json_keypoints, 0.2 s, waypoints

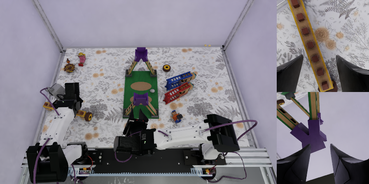R 164 34 198, 87 19 -45, 0 93 38, 36. L 246 392 91, 43 59 -68, 82 -57 3, 64. Camera -169 11 944, 51 1 -86, 1 -100 -1
{"right": {"points": [59.8, 11.3, 252.3, 164.5, 7.9, 187.3, 164.2, 60.1, 208.6]}, "left": {"points": [194.0, 321.5, 172.4, 280.6, 368.0, 91.7, 211.5, 416.5, 89.6]}}

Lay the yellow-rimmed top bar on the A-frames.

{"right": {"points": [59.8, 11.3, 252.3, 164.5, 7.8, 187.2, 164.2, 60.2, 208.6]}, "left": {"points": [203.6, 328.7, 171.7, 281.1, 394.2, 94.8, 203.7, 429.8, 94.3]}}
